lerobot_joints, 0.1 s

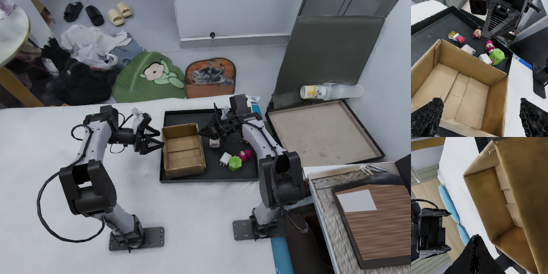R joints 8 94 66 -33 -56 51, 342 -37 164, 15 86 -49, -37 -41 -83, 2. L joints 7 98 76 -71 63 65, 314 119 189, 8 -89 -46, -85 -30 43, 78. Camera -111 -38 959, 48 -2 -88, -8 -100 -2
{"right_j1.pos": 8.2, "right_j2.pos": 93.9, "right_j3.pos": 65.9, "right_j4.pos": -32.6, "right_j5.pos": -56.2, "right_j6.pos": 51.1, "right_grip.pos": 2, "left_j1.pos": 7.4, "left_j2.pos": 98.3, "left_j3.pos": 76.2, "left_j4.pos": -70.9, "left_j5.pos": 62.9, "left_j6.pos": 64.5, "left_grip.pos": 83}

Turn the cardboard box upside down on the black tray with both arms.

{"right_j1.pos": 10.6, "right_j2.pos": 94.5, "right_j3.pos": 69.9, "right_j4.pos": -41.2, "right_j5.pos": -43.1, "right_j6.pos": 41.7, "right_grip.pos": 3, "left_j1.pos": 9.2, "left_j2.pos": 100.9, "left_j3.pos": 78.9, "left_j4.pos": -74.2, "left_j5.pos": 57.4, "left_j6.pos": 79.3, "left_grip.pos": 83}
